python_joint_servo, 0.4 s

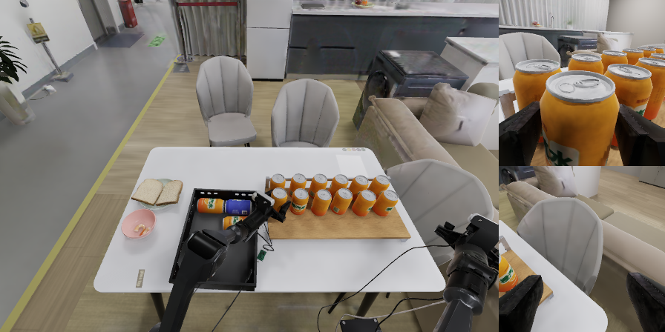R joints -45 62 -50 0 18 0, 247 -544 291, 61 -67 -44, -73 -69 4, 83. L joints -28 129 -74 16 -47 -12, 496 -47 125, 74 -67 -8, -67 -74 1, 66. Camera -82 75 895, 70 0 -71, 1 -100 1
right.servo_j([-0.785, 1.084, -0.867, -0.007, 0.311, 0.005])
right.gripper.move(0.083)
left.servo_j([-0.493, 2.247, -1.300, 0.284, -0.827, -0.206])
left.gripper.move(0.066)

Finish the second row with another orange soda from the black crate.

left.servo_j([-0.496, 2.256, -1.305, 0.273, -0.838, -0.195])
left.gripper.move(0.025)
